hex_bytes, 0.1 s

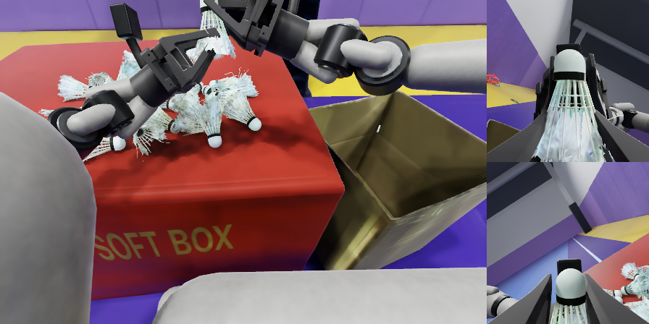R -42 91 399, -93 -32 18, -1 53 85, 28. L -45 131 378, 82 -49 28, 1 -48 -88, 36. Base. Camera 750, 0 72 69, 100 0 0

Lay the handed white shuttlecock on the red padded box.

8107EC7E18028077F296A80E8027F98127FC80B9E8800800800
